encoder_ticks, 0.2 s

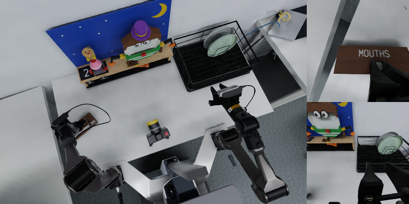R joints 0 29 -31 -1 34 1, 219 -292 268, 88 0 -47, 1 -100 1, 35. L joints 23 91 -47 -1 34 0, 293 418 67, 26 11 -96, 39 -92 0, 16. Camera 23 72 1080, 26 -8 -96, -32 -95 0
2053,2375,1690,2038,2435,2058,35,2305,3081,1511,2038,2435,2045,16

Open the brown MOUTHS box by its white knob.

2053,2375,1690,2038,2435,2058,35,2304,3167,1349,2042,2643,2043,0
